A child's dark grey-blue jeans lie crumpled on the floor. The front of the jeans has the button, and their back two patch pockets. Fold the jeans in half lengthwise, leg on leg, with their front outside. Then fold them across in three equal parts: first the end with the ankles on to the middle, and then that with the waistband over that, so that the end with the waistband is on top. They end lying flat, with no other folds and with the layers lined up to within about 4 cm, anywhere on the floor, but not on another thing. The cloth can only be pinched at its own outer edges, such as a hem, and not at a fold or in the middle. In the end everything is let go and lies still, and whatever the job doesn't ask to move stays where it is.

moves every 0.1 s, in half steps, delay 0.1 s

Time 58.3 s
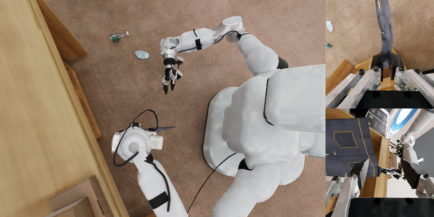C580 R502734313499479402554418517056e589723395 L465709262484598511487509401011e520643173

R500504490508492509500e465460519 L490490500487504498490e506440540
R500502490512490508500 L491486506485506499490
R500500490512490508500 L491488504485504497490
R500500492510490508500 L488488502487502498490e510442549
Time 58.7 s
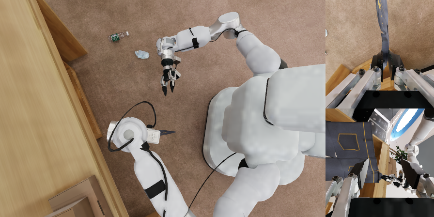C580 R502735311505486401557419515056e584718397 L464707262487599502483499402011e520634180

R499498494504494507500e474468511 L490490500494500499490
L495496497
hold
hold
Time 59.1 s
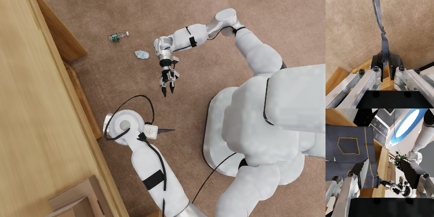C580 R502735310509488401559421515056e580715398 L463706262487599499482496402011e521628184

hold
hold
hold
hold
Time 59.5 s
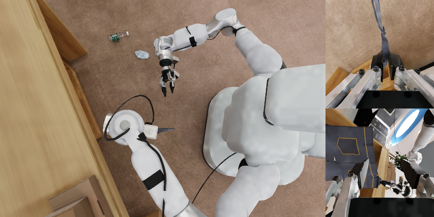C580 R502735310509488401560421515056e580714398 L463706262487599499483496402011e521628184

hold
hold
hold
hold
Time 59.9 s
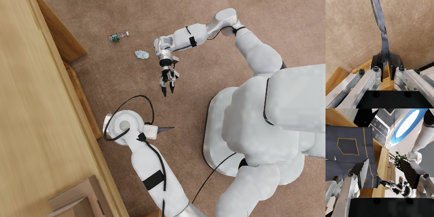C580 R502735310509488401560421515056e580714398 L463706262487599499483497402011e521628184

hold
hold
hold
hold
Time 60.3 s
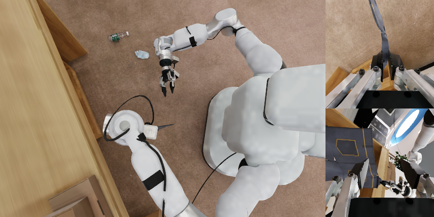C580 R502735310509488401560421515056e580714398 L463706262487599499483497402011e521628184

hold
hold
hold
hold
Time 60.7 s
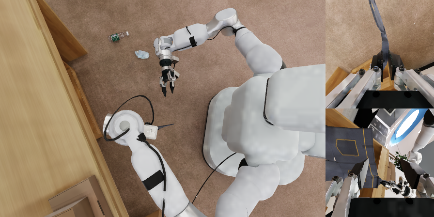C580 R502735310509488401560421515056e580714398 L463706262487599499483497402011e521628184

hold
hold
hold
hold
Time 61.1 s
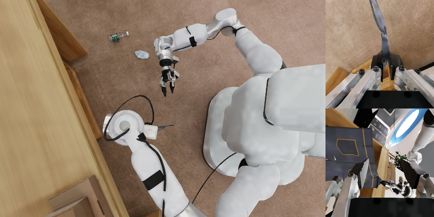C580 R502735310509488401560421515056e580714398 L463706262487599499483497402011e521628184

hold
hold
hold
hold
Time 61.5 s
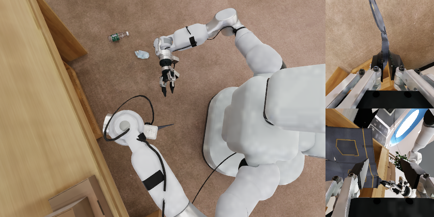C580 R502735310509488401560421515056e580714398 L463706262487599499483497402011e521628184

hold
hold
hold
hold
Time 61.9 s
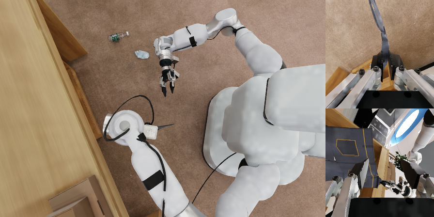C580 R502735310509488401560421515056e580714398 L463706262487599499483497402011e521628184

hold
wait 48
R500508471504504501500
R499516445509506502500
R506512438509504502500
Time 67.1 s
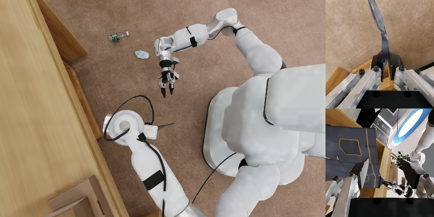C580 R501737307506491401560421511056e581714398 L463706262487599499483497402011e521628184

R504502460
R504500469502500502500e495490503
R500506467503502504500e493488504
R506508466505502503500
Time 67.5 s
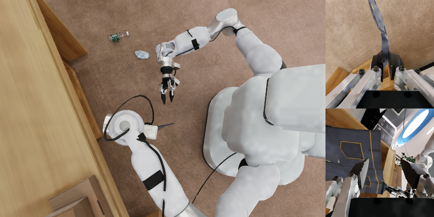C580 R501739299503494400562422506056e581715398 L463706262487599499483497402011e521628184

R505506473
R504502479
R502502481502500502500
R502502481
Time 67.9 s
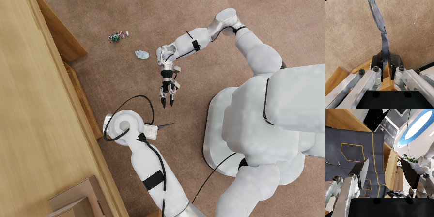C580 R501740294502497400563422504056e581714398 L463706262487599499483497402011e521628184

R504500481502502500500
R502502481
R506500487e495492503
R501500494e493490504
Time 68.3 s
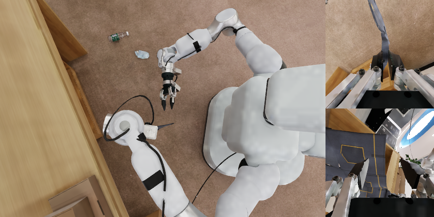C580 R501741291501498400563422502056e581714398 L463706262487599499483497402011e521628184

R503500495
hold
hold
hold
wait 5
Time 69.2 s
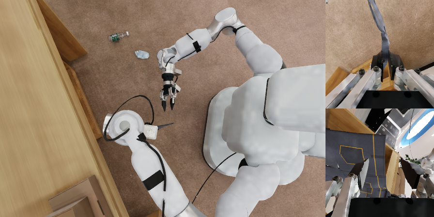C580 R502741290501498400563422502056e580713398 L463706262487599499483497402011e521628184

R500500478
R499500453500500502500
R505496462
R506496466
R501500465
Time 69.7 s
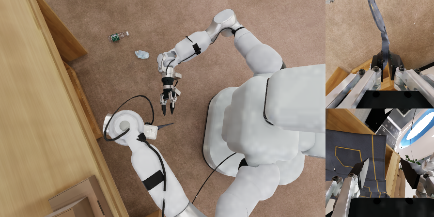C580 R501740284501499400563423501056e578715397 L463706262487599499483497402011e521628184

R504498460
R504498477
R502500481
R502500479
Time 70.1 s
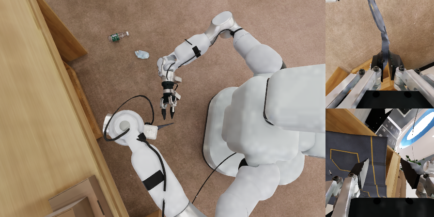C580 R501741278501499400564423501056e577717396 L463706262487599499483497402011e521628184

R504498479
R502500481
R501500484
R503500483e489498498
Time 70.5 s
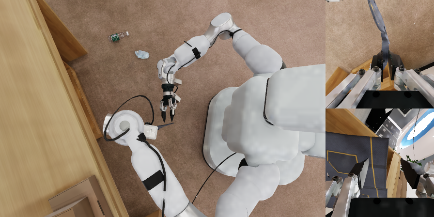C580 R501740275501499400564423501056e576718395 L463706262487599499483497402011e521628184

R503500483e489496498
R502500487
R501498494500498502460
R502498498500500502460
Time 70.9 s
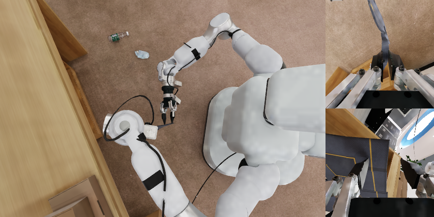C580 R502740273501499400563423502051e575717394 L463706262487599499483497402011e521628184

R502500498498500500460
R502500500498500500474
R500502500500500500488
R498502500500500500489
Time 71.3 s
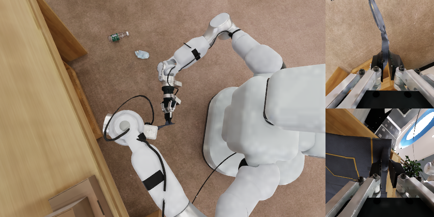C580 R502740272501498400564423502012e574718394 L463706262487599499483497402011e521628184

R498500500500500500489
R500500500500500500489
hold
hold
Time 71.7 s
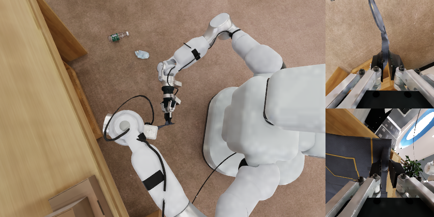C580 R502740273501498400564423502012e574718394 L463706262487599499483497402011e521628184

hold
hold
hold
hold
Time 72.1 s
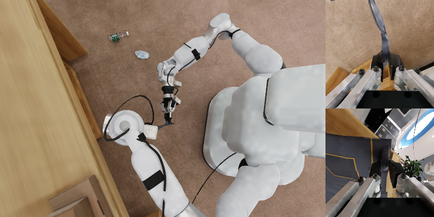C580 R502740273501498400564423502012e574718394 L463706262487599499483497402011e521628184

hold
hold
hold
hold
hold
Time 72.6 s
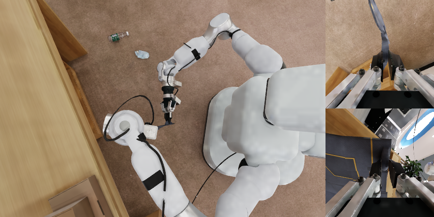C580 R502740273501498400564423502012e574718394 L463706262487599499483497402011e521628184

hold
hold
hold
hold
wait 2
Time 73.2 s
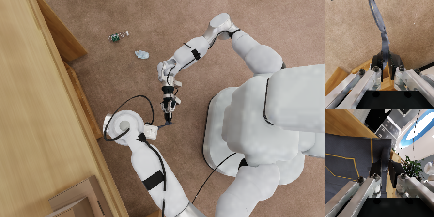C580 R502740272501498400564423502012e574718394 L463706262487599499483497402011e521628184

hold
hold
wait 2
R505486513514510497490 L499502515508496498490
R509472527526518497490 L500504529518492498490
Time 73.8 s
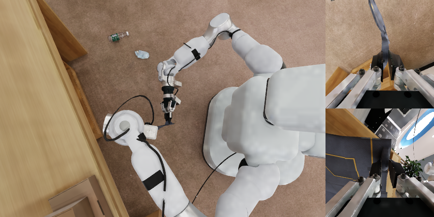C580 R502740273499500400563423499012e576716395 L463706263487599500483498401011e521628184

R518456537528520498490 L498506533522490498490
R519456535528520498490 L500508533522490496490e511494492
R521458535528520498490 L501510535520490496490e511492494
R519458533528520498490 L500508531518490497490
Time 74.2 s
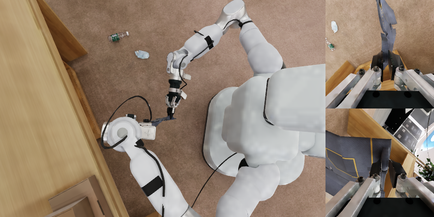C580 R504734279484521404559423473012e588704404 L463707270489598515491514401011e522630181

R519458533530520498490 L502510532520492496490
R517456533530520498490e547428519 L502510532522490496490
R517458533530520498490e542432516 L503510534522490496490
R517464535530520498490 L503510536520492498490
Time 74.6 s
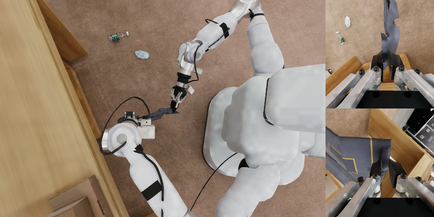C580 R506727287470542414549430448012e598691409 L463708278490595529499529404011e522633178

R517466535530520498490 L505510538520492498490
R516466538531520500490 L507508537520490496490
R514466540529518500490 L506510540520492496490e489536484
R514470542530518498490 L507510546522494496490e485540487
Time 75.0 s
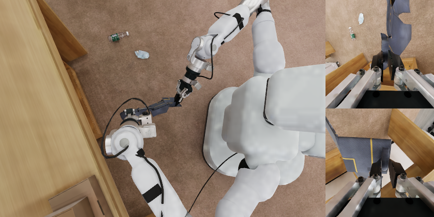C580 R510721296459563434536444425012e602683410 L463709288489589544507545411011e521638175

R514472550532514496490 L512514559521502494490
R517470554531506494490 L514514569522508496490
R505476536520502496490 L509512545514506497490
R499482537518504497490 L509512543512506498490
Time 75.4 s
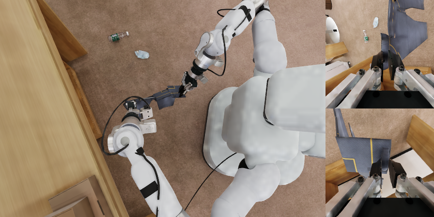C580 R513718306459577451528459413012e600680410 L465711299493582556508557418011e517644175

R509490553525506491490 L510510563518508497490
R504488542519504494490 L510512551514506497490e476536513
R502488540519504494490 L508512549514506497490e476540513
R511496555527506491490 L510508563518508497490
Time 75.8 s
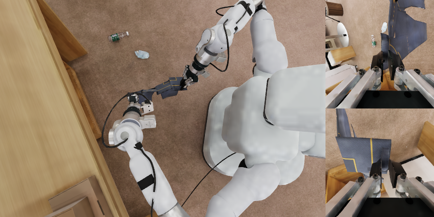C580 R515717314462585463522470407012e597678410 L466712309496576565505565424011e513649177

R505494544521504494490 L510512551514506497490
R504494542519504494490 L510510553514506497490
R511498555525506491490e491450498 L511510565518508497490
R507496544519504492490e502438498 L512514553513508495490e476542523
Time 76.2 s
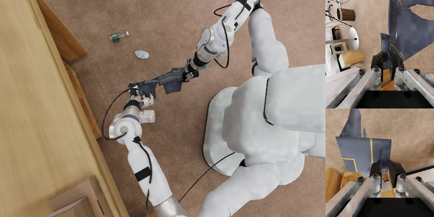C580 R518717324468592480518485403012e592674410 L469713322501568573503573432011e509655181

R506494550521506494490 L508512551514506497490e478544523
R508496562527506493490 L509508566518506497490
R506496552523506493490 L516510558513506495490
R507496554522506498490 L511510555508504498490
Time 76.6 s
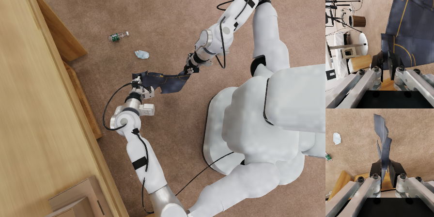C580 R520718335473596498514502401012e595658408 L472716335508559581503581441011e504663189

R510498561524506499490 L509508564506506499490
R513498565525506501490 L514512573505506497490e476534556
R513500565525506501490 L510512571505504497490e478540553
R515502564524506499490 L512512571507506496490
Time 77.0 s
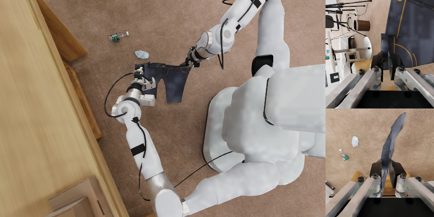C580 R522718346474596513510516402012e599648406 L474718347511556582502583444011e500667197

R514502562526506499490e522444477 L512510571508506498490
R515502564526506499490e520444476 L510512569506504499490
R517504564526506499490 L512510571505504497490
R516504558522506498490 L511508565505504497490
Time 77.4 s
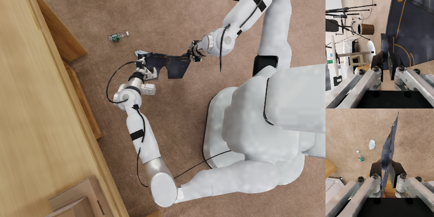C580 R525719359475592532506534406012e604639402 L477720362515551584501585448011e497672208

R511504535514504497490e509464482 L506506540e497528535
R508502531512504500490e508464480 L502504532504502499490e497528527
R509500533512504500490 L503504536
R510502529512504500490 L509504535504504499490
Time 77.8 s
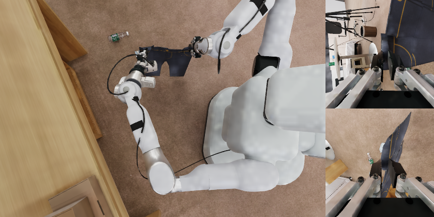C580 R527720368477587543504545411012e605632398 L478721372518549585501587450011e496677217

R505502524510502500490e504466479 L507502527
R506504519508500498490e507458474 L500504522
R506498519508502498490 L504502520502502500490
R505500515506502499490 L503502518e501520514
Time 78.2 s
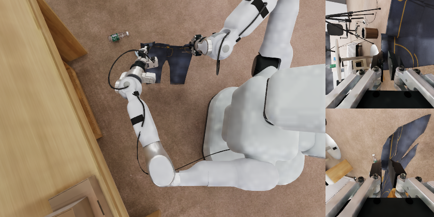C580 R528720372477585548503550413012e606627395 L479721376519548586501587451011e496678222

R505500513504502499490 L503504516e500520512
R505502513504502499490e506456468 L505502517504502497490
R503502514504502501490e506446458 L505502515
R505496515506502501490 L502502508
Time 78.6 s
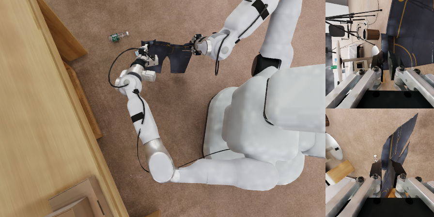C580 R528721374478584550502552414012e606623392 L480722379520546586501588453011e496681224

R503498505 L503498504
L503498504
L503498504
L503498504
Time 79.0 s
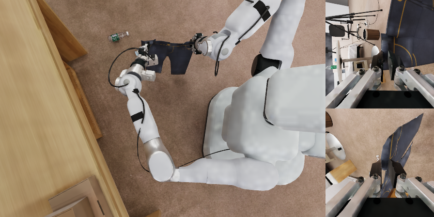C580 R529720375478583552502553415012e607620390 L480722379521546586501588453011e496682225

hold
hold
hold
hold
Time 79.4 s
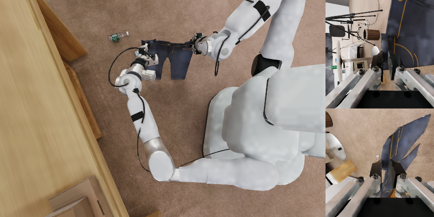C580 R529720375478583552502553415012e607620390 L480722379521546586501588453011e496682225

hold
hold
hold
hold
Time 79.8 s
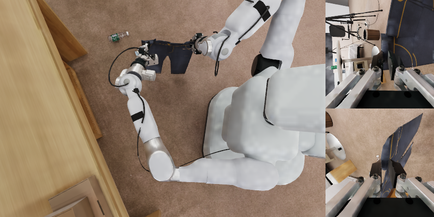C580 R529720375478583552502553415012e607620390 L480722379521546586501588453011e496682225

hold
hold
hold
hold
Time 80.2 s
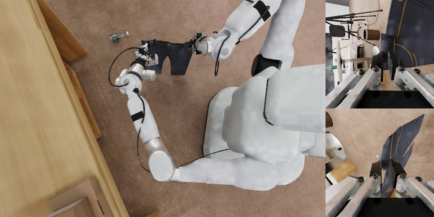C580 R529720375478583552502553415012e607620390 L480722379521546586501588453011e496682225

hold
hold
hold
hold
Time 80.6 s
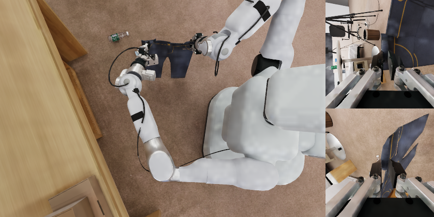C580 R529720375478583552502553415012e607620390 L480722379521546586501588453011e496682225

hold
hold
hold
hold
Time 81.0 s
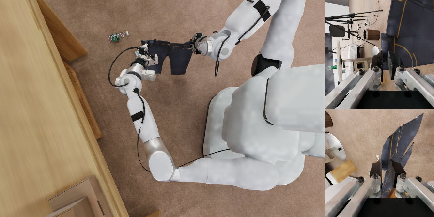C580 R529720375478583552502553415012e607620390 L480722379521546586501588453011e496682225

hold
hold
hold
hold
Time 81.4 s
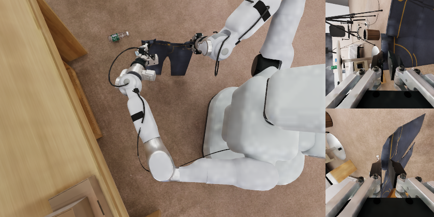C580 R529720375478583552502553415012e607620390 L480722379521546586501588453011e496682225

hold
hold
hold
hold
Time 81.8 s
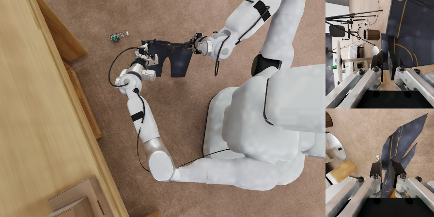C580 R529720375478583552502553415012e607620390 L480722379521546586501588453011e496682225

hold
hold
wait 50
R501516475 L499516476
R502532451 L500532449
